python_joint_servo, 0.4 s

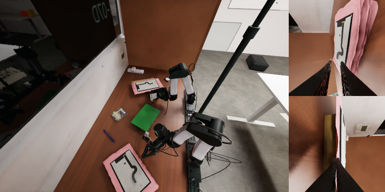R joints 11 118 19 75 47 -67, 355 -303 58, 76 -59 -27, 15 -25 96, 1. L joints -20 94 17 38 -62 53, 303 293 90, 65 70 -31, -19 -25 -95, 20. Camera 257 492 835, 15 -67 -73, -98 -21 0
right.servo_j([0.194, 2.057, 0.334, 1.317, 0.827, -1.167])
right.gripper.move(0.001)
left.servo_j([-0.353, 1.643, 0.293, 0.666, -1.075, 0.925])
left.gripper.move(0.020)

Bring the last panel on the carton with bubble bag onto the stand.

right.servo_j([0.205, 2.086, 0.320, 1.364, 0.834, -1.163])
right.gripper.move(0.032)
left.servo_j([-0.354, 1.643, 0.293, 0.666, -1.075, 0.930])
